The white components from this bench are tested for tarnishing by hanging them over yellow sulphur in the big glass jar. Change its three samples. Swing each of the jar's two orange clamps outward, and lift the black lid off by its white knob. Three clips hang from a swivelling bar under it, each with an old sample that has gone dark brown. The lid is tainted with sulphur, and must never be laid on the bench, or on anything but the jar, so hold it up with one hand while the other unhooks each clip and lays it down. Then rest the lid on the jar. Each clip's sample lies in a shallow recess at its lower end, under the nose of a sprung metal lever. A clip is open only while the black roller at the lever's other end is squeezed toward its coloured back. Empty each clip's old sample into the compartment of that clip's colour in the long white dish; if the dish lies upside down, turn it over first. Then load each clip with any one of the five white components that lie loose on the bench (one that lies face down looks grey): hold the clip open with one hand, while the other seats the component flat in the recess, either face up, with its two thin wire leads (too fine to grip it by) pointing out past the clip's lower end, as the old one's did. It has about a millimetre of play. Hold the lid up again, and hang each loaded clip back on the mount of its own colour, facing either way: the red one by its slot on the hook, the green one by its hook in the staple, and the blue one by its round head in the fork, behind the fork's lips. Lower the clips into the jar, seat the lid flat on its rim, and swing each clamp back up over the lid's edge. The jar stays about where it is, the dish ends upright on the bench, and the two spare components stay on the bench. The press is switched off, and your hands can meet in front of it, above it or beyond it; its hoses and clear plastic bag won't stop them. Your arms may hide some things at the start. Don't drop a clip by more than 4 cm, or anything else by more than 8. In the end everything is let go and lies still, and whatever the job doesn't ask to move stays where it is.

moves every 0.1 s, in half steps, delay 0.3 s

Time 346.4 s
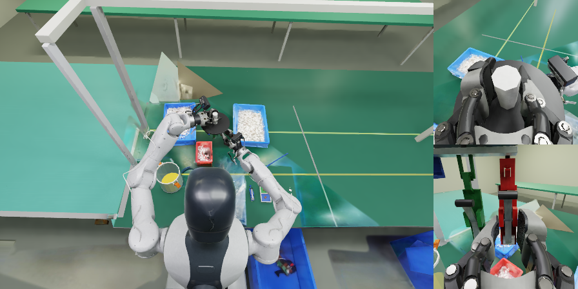C556 R517738433435470569573500569024e602760323 L512704430589522541542499409027e418727346

R496510502
R498504500
hold
hold
R502504500
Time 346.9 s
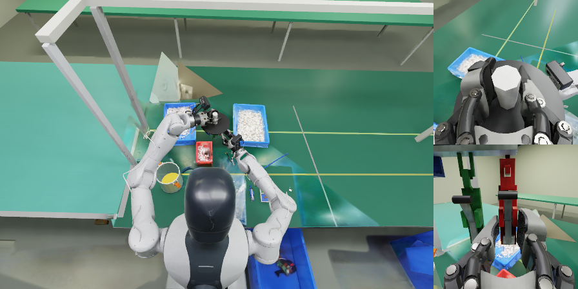C556 R516739434437461567573500569024e598763324 L512704430589522541542499409027e418727346

hold
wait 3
R500500500500500500514
R500500500500500500514
R500500500500500500513
hold
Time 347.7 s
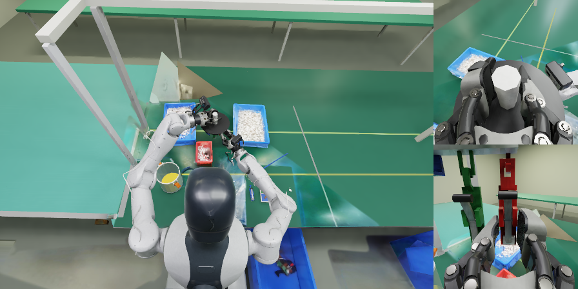C556 R516740434437461567573500569024e598763324 L512704430589522541542499409027e418727346

hold
hold
hold
hold
hold
